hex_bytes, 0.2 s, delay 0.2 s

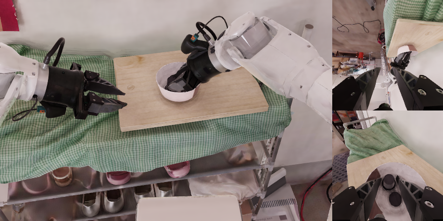R 18 726 752, -66 71 24, 36 3 93, 39. L -106 620 601, 85 48 21, -24 0 97, 38. Camera 1083, -1 74 67, 100 1 0

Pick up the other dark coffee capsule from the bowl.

8068098018008008008DD800800800800800800916
